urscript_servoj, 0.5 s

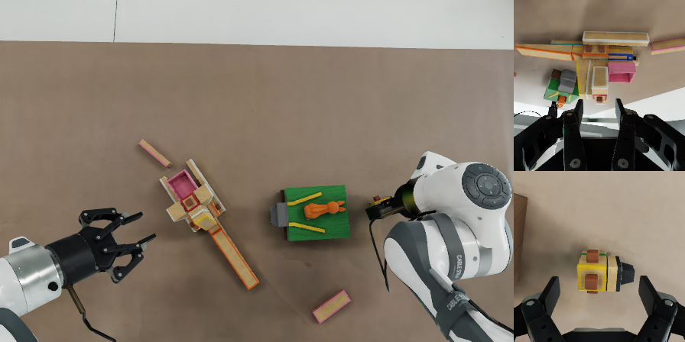R joints 10 1 -3 -135 1 134 -14, 491 -336 57, -2 2 -100, 36 -93 -2, 84. L joints -17 -32 -3 -155 -62 144 -96, 438 207 210, 37 -61 -70, 83 56 -5, 47. Camera 452 1 864, 15 -2 -99, 0 -100 2
servoj([0.1778, 0.0104, -0.0586, -2.3485, 0.0172, 2.3399, -0.2397]) # right
rq_move(10) # right
servoj([-0.2896, -0.5621, -0.0552, -2.6983, -1.0863, 2.5059, -1.6687]) # left
rq_move(117) # left

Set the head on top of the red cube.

servoj([0.1762, -0.0212, -0.0673, -2.3702, -0.0102, 2.3505, -0.2114]) # right
rq_move(11) # right
rq_move(116) # left
